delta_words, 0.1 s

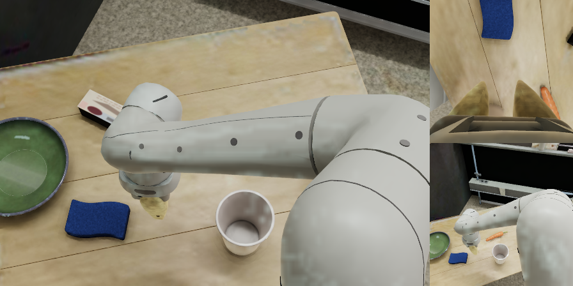R -103 956 336, 0 100 -1, 5 1 100, 49. Camera 1071, 0 91 42, 100 0 0

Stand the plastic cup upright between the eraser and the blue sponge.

R right 69 up 34 away 7 cw 2 close 1
